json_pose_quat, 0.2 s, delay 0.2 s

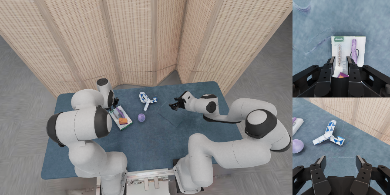R 439 -201 174, 53 52 -67, 69 -72 0, 60. L 444 266 129, 0 1 -100, 55 -84 -1, 23. Camera -147 21 1190, 53 -2 -85, -6 -100 -1
{"right": {"position": [0.439, -0.201, 0.174], "rotation": [0.153, -0.848, -0.340, -0.377], "gripper": 0.060}, "left": {"position": [0.444, 0.266, 0.129], "rotation": [0.006, -0.958, -0.285, -0.003], "gripper": 0.023}}

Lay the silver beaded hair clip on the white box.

{"left": {"position": [0.428, 0.263, 0.137], "rotation": [0.004, -0.959, -0.285, 0.005]}}
